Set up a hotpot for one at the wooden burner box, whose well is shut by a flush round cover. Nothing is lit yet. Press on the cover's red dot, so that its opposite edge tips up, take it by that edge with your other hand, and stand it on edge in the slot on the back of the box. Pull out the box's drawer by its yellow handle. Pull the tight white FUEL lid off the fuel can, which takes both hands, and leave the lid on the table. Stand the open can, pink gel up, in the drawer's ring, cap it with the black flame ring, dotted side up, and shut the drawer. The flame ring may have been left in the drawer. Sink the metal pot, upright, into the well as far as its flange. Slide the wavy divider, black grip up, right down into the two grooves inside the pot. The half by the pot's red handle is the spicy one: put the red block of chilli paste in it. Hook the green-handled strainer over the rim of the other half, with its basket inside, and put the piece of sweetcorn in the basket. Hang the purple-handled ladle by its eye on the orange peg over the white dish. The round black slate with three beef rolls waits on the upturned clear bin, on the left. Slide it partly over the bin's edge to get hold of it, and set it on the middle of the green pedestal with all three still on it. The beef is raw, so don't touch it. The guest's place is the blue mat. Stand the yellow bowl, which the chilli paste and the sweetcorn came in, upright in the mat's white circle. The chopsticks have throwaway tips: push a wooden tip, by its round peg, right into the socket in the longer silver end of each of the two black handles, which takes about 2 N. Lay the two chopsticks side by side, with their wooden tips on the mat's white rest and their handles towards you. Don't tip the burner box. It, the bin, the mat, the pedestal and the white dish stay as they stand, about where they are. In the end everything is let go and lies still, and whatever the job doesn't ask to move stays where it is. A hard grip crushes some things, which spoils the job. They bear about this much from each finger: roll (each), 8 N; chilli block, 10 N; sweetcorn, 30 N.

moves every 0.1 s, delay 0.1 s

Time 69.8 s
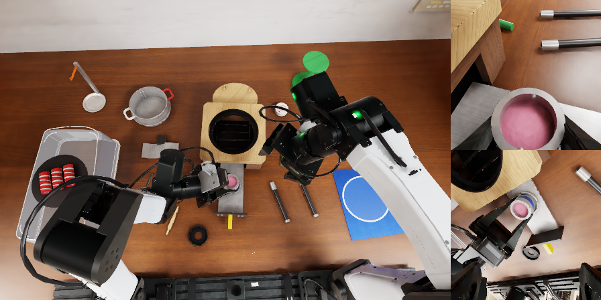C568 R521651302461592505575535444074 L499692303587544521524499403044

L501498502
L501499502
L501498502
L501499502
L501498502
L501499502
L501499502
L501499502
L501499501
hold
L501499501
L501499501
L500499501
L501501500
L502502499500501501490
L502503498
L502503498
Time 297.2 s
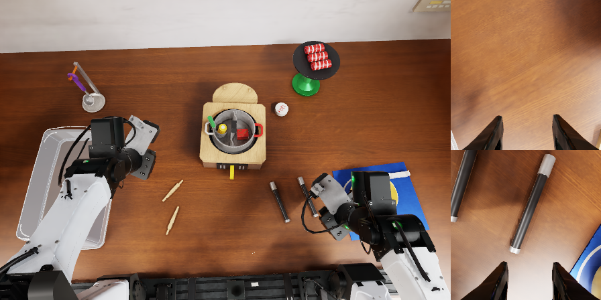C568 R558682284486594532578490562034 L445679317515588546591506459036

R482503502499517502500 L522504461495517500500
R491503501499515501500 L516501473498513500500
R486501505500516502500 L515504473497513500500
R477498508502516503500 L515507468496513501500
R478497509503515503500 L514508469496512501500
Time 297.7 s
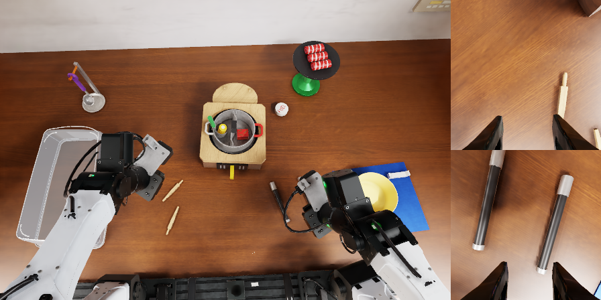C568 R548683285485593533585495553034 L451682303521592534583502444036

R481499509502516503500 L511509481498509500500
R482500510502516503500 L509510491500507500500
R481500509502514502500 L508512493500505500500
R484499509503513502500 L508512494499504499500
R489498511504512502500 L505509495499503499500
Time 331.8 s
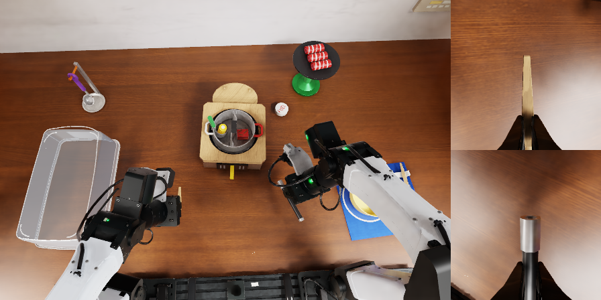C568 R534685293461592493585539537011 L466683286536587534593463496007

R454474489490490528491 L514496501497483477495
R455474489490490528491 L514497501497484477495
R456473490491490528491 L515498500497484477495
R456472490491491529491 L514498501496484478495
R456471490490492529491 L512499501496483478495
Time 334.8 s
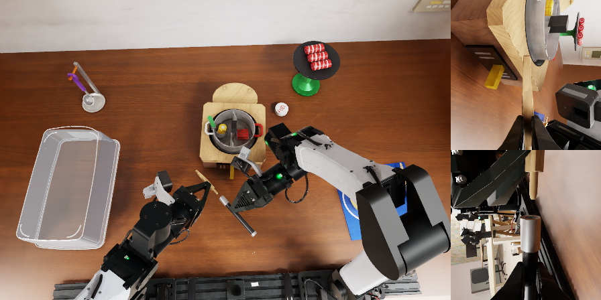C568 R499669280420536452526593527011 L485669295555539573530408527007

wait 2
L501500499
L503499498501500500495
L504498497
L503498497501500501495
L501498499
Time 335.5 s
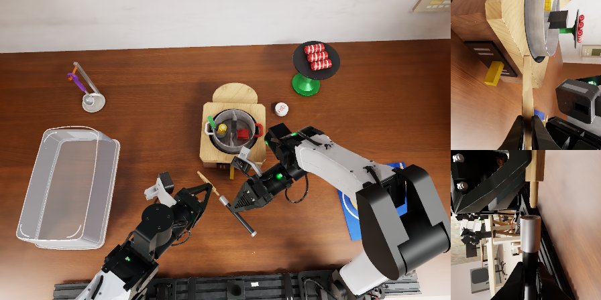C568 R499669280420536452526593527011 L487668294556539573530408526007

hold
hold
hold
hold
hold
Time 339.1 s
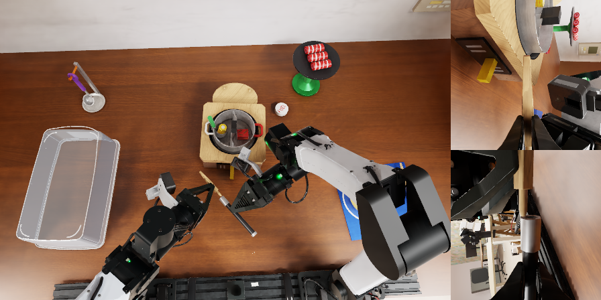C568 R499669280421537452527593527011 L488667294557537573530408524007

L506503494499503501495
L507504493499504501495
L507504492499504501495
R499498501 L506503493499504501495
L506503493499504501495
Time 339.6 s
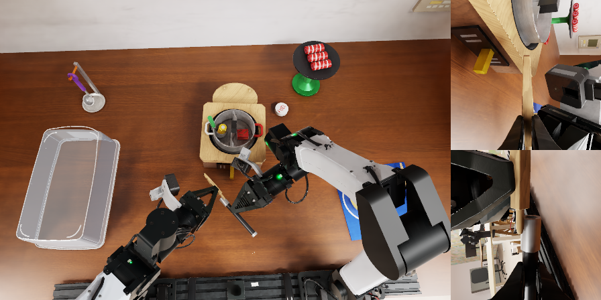C568 R499670280421537451527592527011 L490667292559537571531407522007

R499498501 L507503492499504501495
L507503492499504501495
L504503494
L504504495499503501495
L504504495499503501495
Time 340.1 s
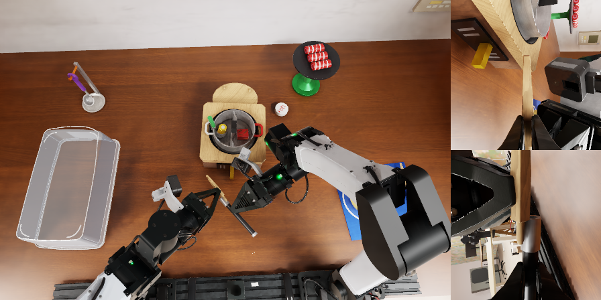C568 R499670280421537451527592527011 L491667291561537570531408521007

L504504495499503501495
L504503495499503500495
L504503495499503500495
L504503495499503500495
L504503495499503500495
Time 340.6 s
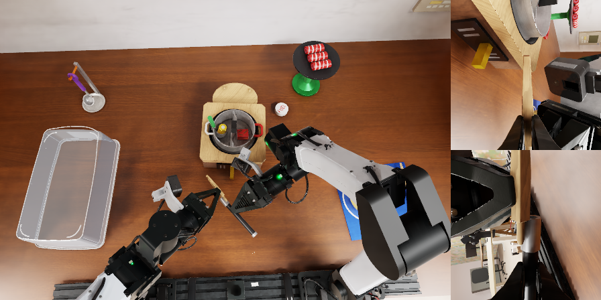C568 R499670280421537451527592526011 L491667291560537571532408521007

L503503495499503500495
L503503496499503500495
R499498501 L503502496
L503502496
L503502496
L502502496
L502502497
L504502495499503500495
L505502494499503500495
L506502493499504500495
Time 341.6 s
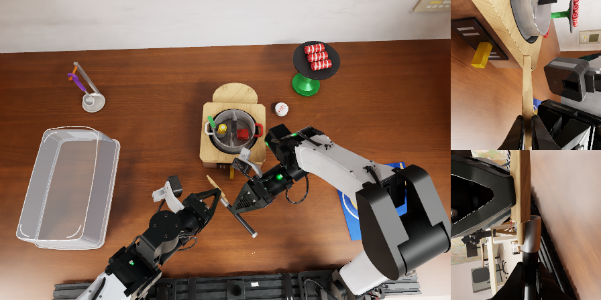C568 R499670279421537451528593526011 L492667291561537570532408521007

R499499502 L507502492499505499495
R499499502 L507502492499505499495
R499499502 L507502493498505499495
R498499502 L506502493498505499495
R498499502 L506502493498505499495
R498499502 L506502493498505499495
R499499502 L506502493498504499495
R499499502 L506502493498504499495
R498499502 L506502493498505499495
R498499502 L499501500499501499495
R498499502 L491500506499497499495
R499499502 L485499512500494499495
R499499502 L480499517500490500495
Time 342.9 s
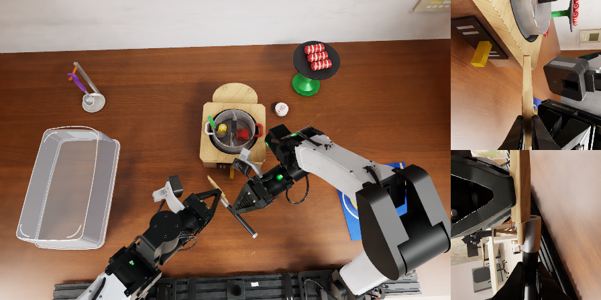C568 R500670279421537451528593525011 L492667291561537570532408521007

R499499502 L481501521500489502495
L483501526500487503495
R509501507502501500491 L494498533500488503495
R516502512505503500491 L501496537501490503495
R517505512506502499491 L501489535504490502495
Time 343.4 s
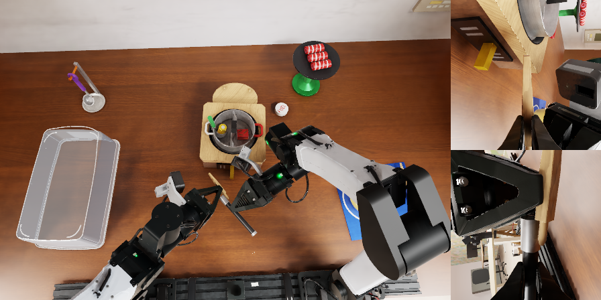C568 R500669281420536453526593527011 L493669294561540568533409525007

R519505507504501498491 L500490528504491501495
R520504502501500497491 L500489524505492500495
R521505502501500496491 L500488524505491500495
R519507500501499496491 L499487522505492500495
R517508498501498496491 L497486518505491500495
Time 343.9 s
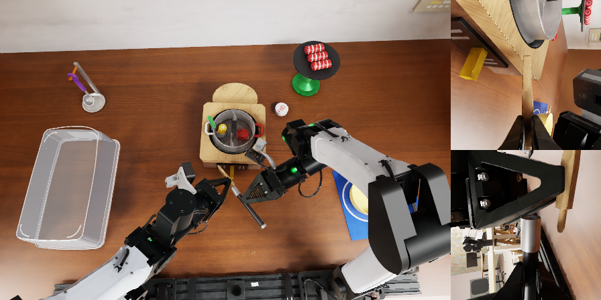C568 R505667285416535458526593526011 L498670298562542567534409525007

R515509497500498495491 L495486516505490500495
R515509497499498495491 L495486514505489500495
R515509497498498495491 L493486515506488500495
R515509497498498495491 L492485516506487499495
R512511496499497495491 L489485519505486499495
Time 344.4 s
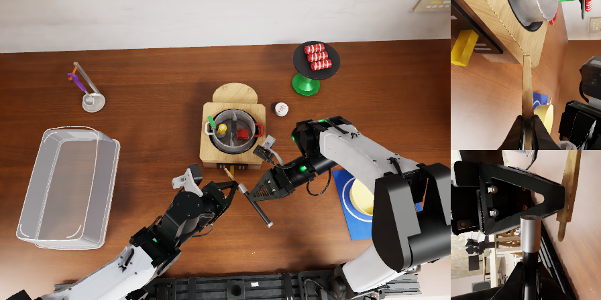C568 R509664286415534460525593525011 L502670296565541564535409523007

R510512495499496495491 L487487520504486499495
R508513494498496495491 L486487521504486499495
R508514494498496494491 L486487521504486499495
R507513494498497494491 L486487521505486499495
R507513494497497494491 L486487521505486499495
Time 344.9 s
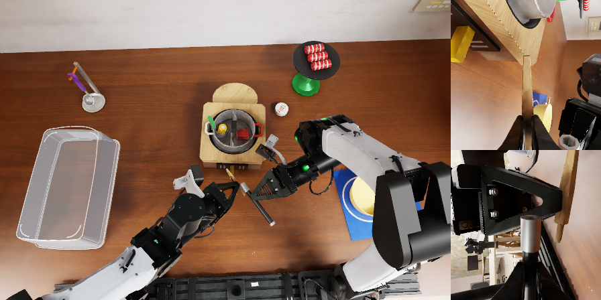C568 R510664286415534460525593526011 L503670296565541565535409523007

R506511495497497495491 L487489519504488500495
R505508496498498496491 L489492515503490500495
R503504498 L491495510502492501495
R502503497 L492496508502494500495
R501502498 L495496506502496500495
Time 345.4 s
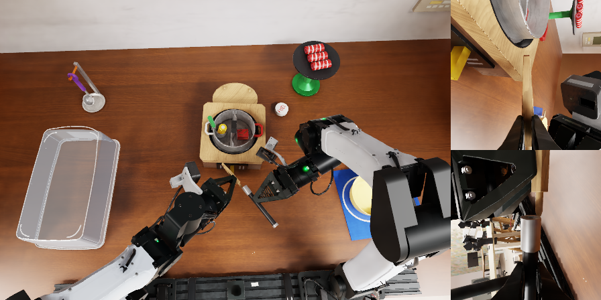C568 R512667285417537457528593525011 L501667299559539571532408523007

L497499502
L498500501
hold
hold
hold
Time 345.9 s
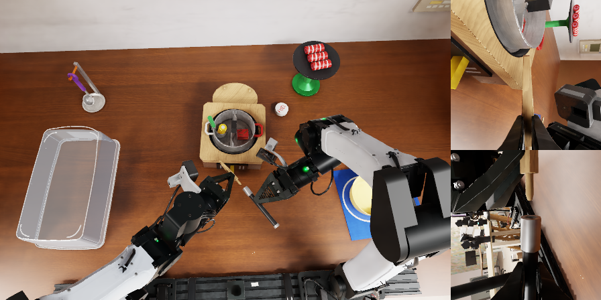C568 R513667285418538457529592525011 L500666301557538573532408523007

hold
hold
hold
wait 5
L502502499499502500495
L504503499498504499495
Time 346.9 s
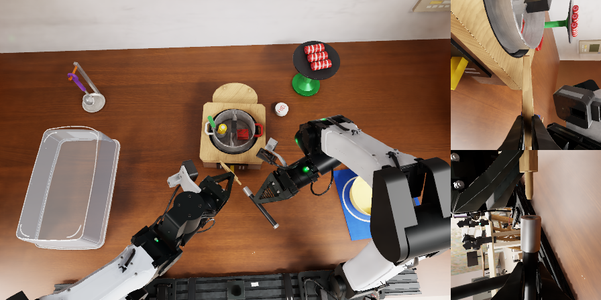C568 R512667285418537457529593524011 L500666301557538573531408523007

L506502498498506499495
L508502496498506499495
L507502496498505500495
L506502497498504500495
L504502498499503500495
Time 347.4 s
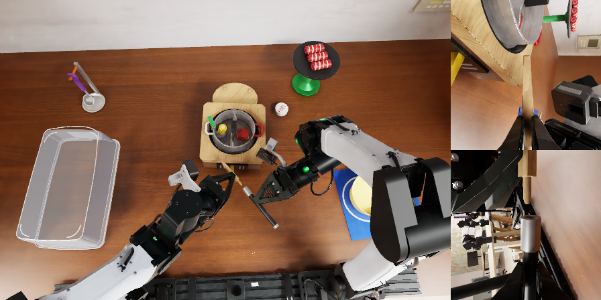C568 R512667285418537457529593524011 L500666300560537571530407523007

L503502499
L503502499
L503503499
L503502500
L502502500
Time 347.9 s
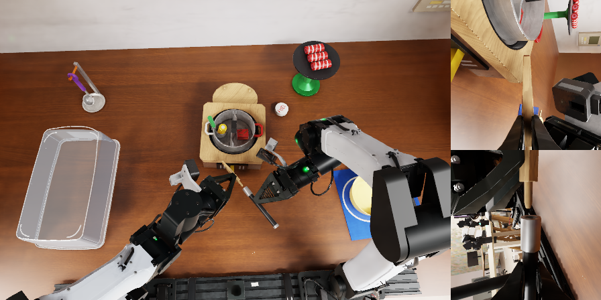C568 R512667285418537457529593524011 L501666300561538570531408523007

hold
L501499501
L501498501
hold
hold
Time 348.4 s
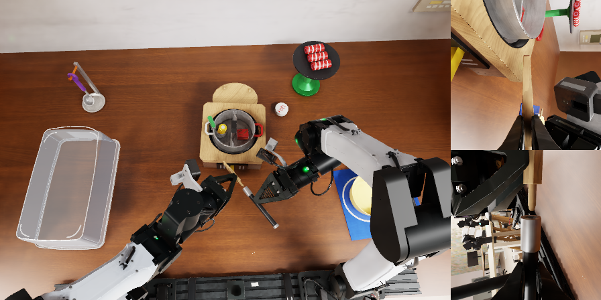C568 R512667285418537457529593524011 L501667300562538569531408523007

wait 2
L502501497
L504501495500502500495
L506501494
L506501493499502500495
L508501492499503500495
L508501492499503500495
L507501492500503500495
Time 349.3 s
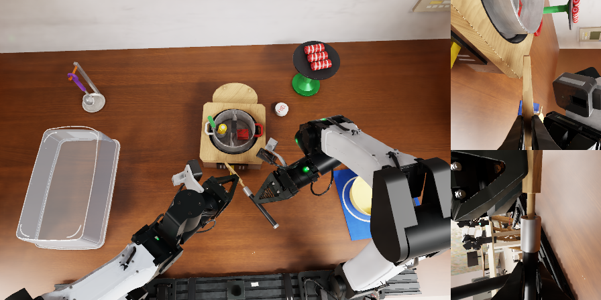C568 R512667285418537457529593524011 L502666299563538568531408522007

L509501491499504500495
L510501489499505500495
L511501489499505500495
L511501488499505500495
L510500489500504500495
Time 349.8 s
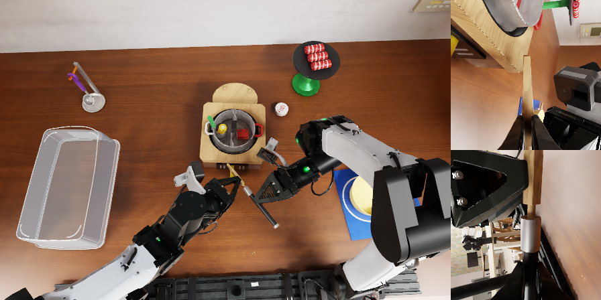C568 R513667285418537457529593524011 L503666298564538567532408522007

L509500490500504500495
L507500492499504500495
L506500494
L506500494
L506500494
L505500494
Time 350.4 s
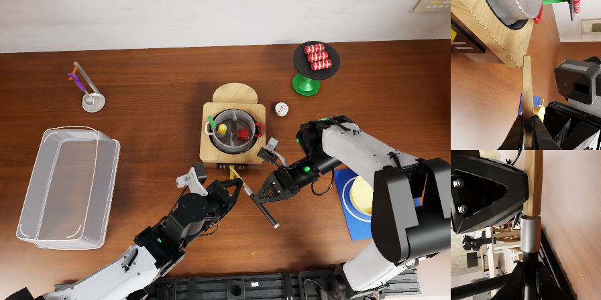C568 R513667285418538458530592524011 L505667297565538566533408521007

L504499495
L504499496
L504499496
L504499496
L503499496
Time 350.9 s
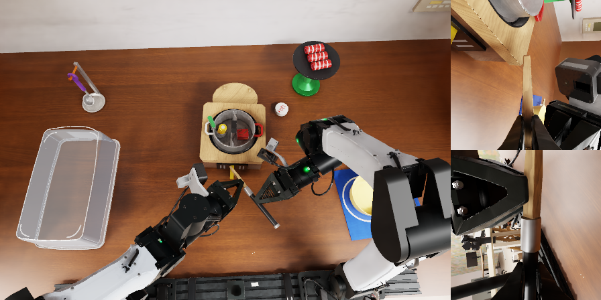C568 R513668285418538457530592524011 L505667296565539566533408521007

L503499497
L503499497500502499523
L503499497500502499523
L501499499500501499515
L493499508501495500500
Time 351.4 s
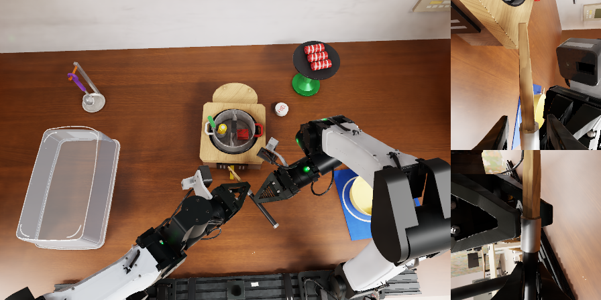C568 R512667285417537458529593524011 L508667293570539560534408520028

R501502499 L491499510501493501500
R501502499 L492500509501494501500
R501502499 L493500508501495501500
R501502499 L493500507501495501500
R501502499 L487498499501496500500
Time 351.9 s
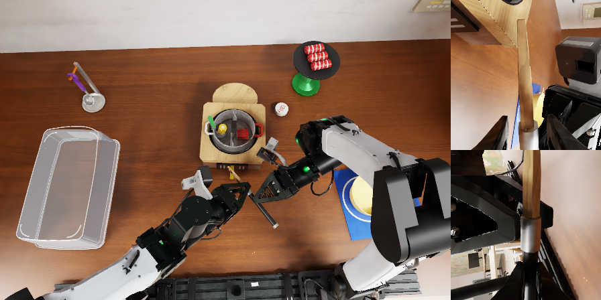C568 R512667285417536458528593524011 L508667293569538561533408520028

R501501499 L482495491
R501501499 L480496485
R502502500 L481500483
R515502500503502496491 L486509488497500503500
R527502501505504492491 L490515492496500504500
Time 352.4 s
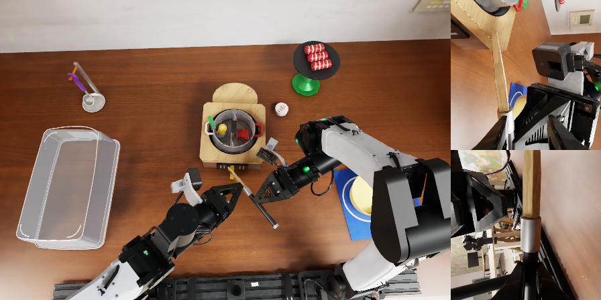C568 R512667285417537457529593524011 L503660291569534564530406517029

R539501503508505489491 L494519495496500504500
R545500505509506486491 L495518495496500503500
R545502503508505486491 L495517495496500503500
R546503500506505485491 L495517495496500503500
R547504497505505485491 L496514496497500503500
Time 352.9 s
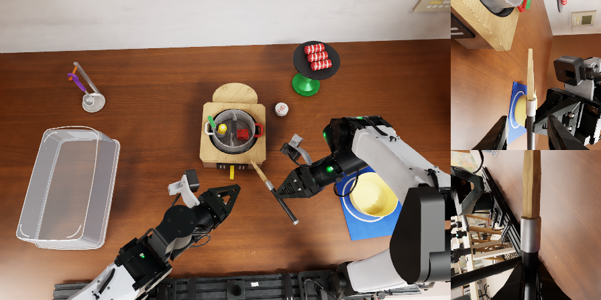C568 R527667288421553470544584531011 L502660290568536564531407519029

R545504496504504486491 L498509497
R546503495504504485491 L499505499
R547503495504504485491 L500503499
R545502496504504486491 L500502499
R546501497504504486491 L500502500
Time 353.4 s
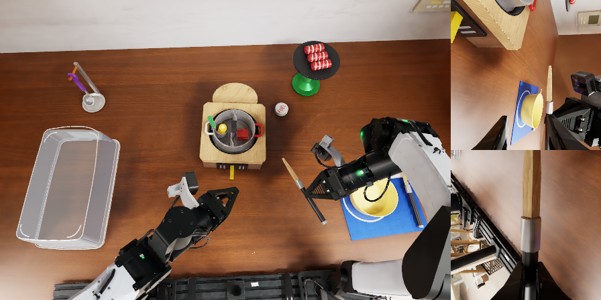C568 R545668289430568481562572531011 L501663289567538564533408520029

R547500497504504485491
R545498499505503485491
R546497501506503485491
R548497503507503485491
R548497503507504485491
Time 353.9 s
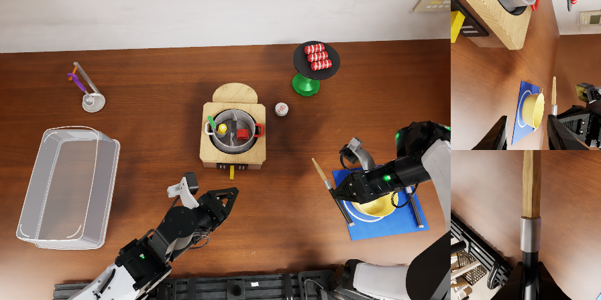C568 R560669289440579489575560529011 L501663289567538564533408521029

R549497502507504484491
R550498502506504484491
R547498502505504485491
R548498501505504485491
R549497500505504485491
